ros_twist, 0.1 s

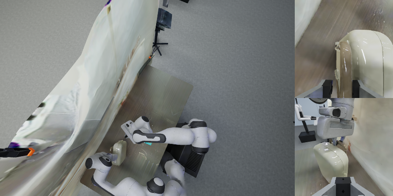R 567 117 354, 31 75 -58, 93 -37 0, 0. L 628 334 285, -21 -10 -97, -88 -42 23, 26. Camera 444 -54 1485, 10 -20 -97, -89 -46 0

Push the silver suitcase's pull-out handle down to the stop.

right_twist: {linear: {x: 0.003, y: -0.001, z: -0.003}, angular: {x: -0.01, y: -0.03, z: 0.02}}
right_gripper: {position: 0.000}
left_twist: {linear: {x: -0.003, y: -0.002, z: 0.143}, angular: {x: 0.00, y: -0.02, z: 0.01}}
left_gripper: {position: 0.050}
